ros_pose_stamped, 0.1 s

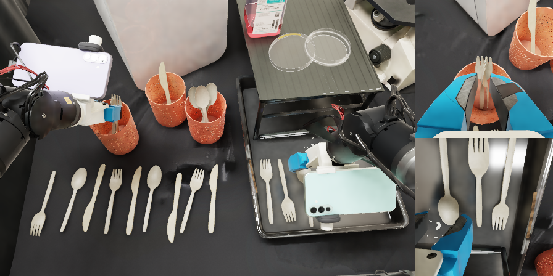R 270 -228 36, 22 6 -97, 5 100 7, 45. L 399 191 127, 55 -10 -83, -26 -96 -6, 16. Camera 3 -7 715, 46 -1 -89, -7 -100 -3
right_pose: {position: {x: 0.2698, y: -0.2281, z: 0.0362}, orientation: {x: 0.029, y: 0.993, z: 0.032, w: 0.109}}
right_gripper: {position: 0.0453}
left_pose: {position: {x: 0.3990, y: 0.1907, z: 0.1271}, orientation: {x: 0.947, y: -0.135, z: 0.292, w: 0.010}}
left_gripper: {position: 0.0158}

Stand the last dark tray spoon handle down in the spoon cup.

right_pose: {position: {x: 0.2724, y: -0.2273, z: 0.0184}, orientation: {x: 0.028, y: 0.993, z: 0.032, w: 0.112}}
left_pose: {position: {x: 0.3981, y: 0.1910, z: 0.1365}, orientation: {x: 0.945, y: -0.133, z: 0.299, w: 0.012}}
left_gripper: {position: 0.0169}
